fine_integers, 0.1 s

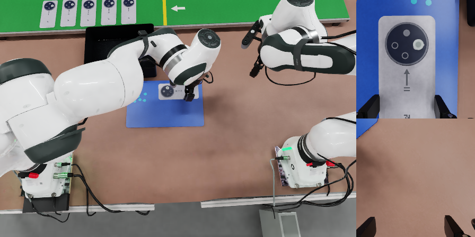R 320 -346 179, 0 0 -100, 81 -59 0, 90. L 260 -57 113, 1 15 -99, 100 0 0, 74. Camera -158 -8 1029, 31 -1 -95, -4 -100 0
31966,-34598,17897,-27950,-14253,11,8960,25991,-5672,11265,-21465,-21400,-1719,7355

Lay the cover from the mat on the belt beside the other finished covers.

31970,-34595,17902,-27946,-14249,17,8960,25989,-6076,11065,-21476,-21430,-1581,6018
